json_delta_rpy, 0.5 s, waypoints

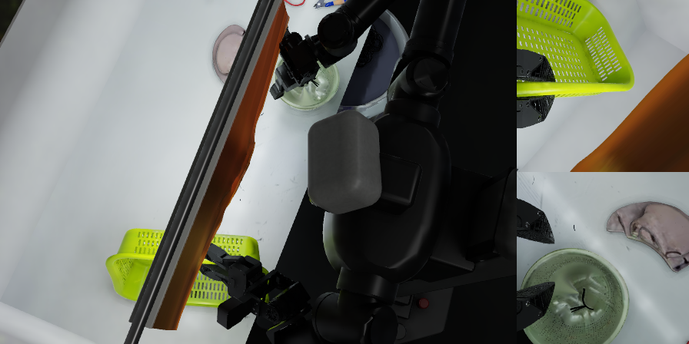R 258 -305 115, 8 -6 -100, -68 -73 -1, 51. L 340 172 243, 88 -20 -43, 15 -75 64, 11. Camera 165 279 1669, 7 -22 -97, -96 -29 0

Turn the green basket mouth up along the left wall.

{"right": {"position": {"x": 0.2, "y": 0.0, "z": 0.1}}, "left": {"position": {"x": 39.4, "y": -3.9, "z": -50.9}, "rotation": {"roll": 32.1, "pitch": 6.5, "yaw": -6.3}, "grip": 0.00}}
